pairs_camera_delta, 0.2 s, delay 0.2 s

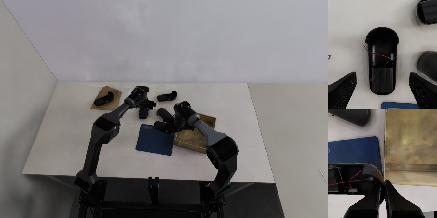R 72 114 1017, -6 51 86, 95 28 -10, 5. L -128 -13 1165, 0 29 96, 99 10 -3, 80. Camera 1053, 2 -54 -84

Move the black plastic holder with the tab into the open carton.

R: position x=+76 y=+8 z=+3 rotation rx=-4.2 ry=+19.3 rz=+32.5 grip=-5 | L: grip=+1
